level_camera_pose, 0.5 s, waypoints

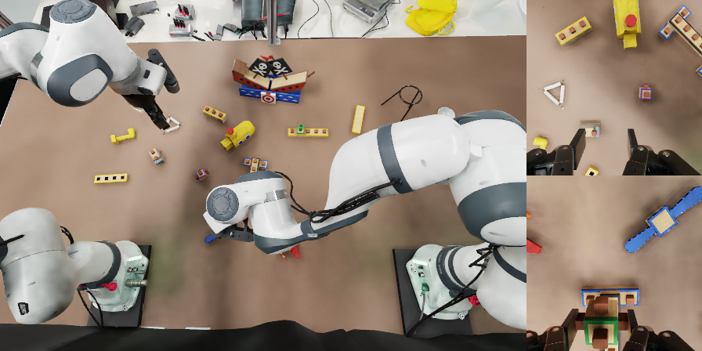R -92 844 176, 2 98 20, -98 -1 18, 54. L -327 652 396, 0 100 0, 54 0 -84, 49. Camera 946, -4 95 32, 100 4 0
R477711294502598520402499518054 L418663349500600500554500416049

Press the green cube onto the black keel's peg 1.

R476714300505597524401501517014
